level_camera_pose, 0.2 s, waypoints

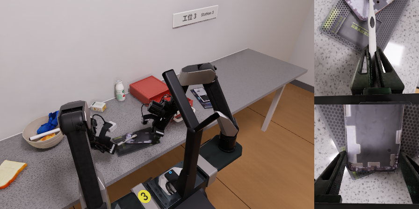R -25 781 765, -45 89 0, -2 -1 100, 73. L -192 750 669, 48 72 50, 80 -12 -59, 10. Camera 800, 0 60 80, 100 0 0
R494695441455589500498499600073 L452688417548572550580488441010

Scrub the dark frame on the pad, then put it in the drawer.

R494695441455589500498499600064 L457688422548569554580491441000
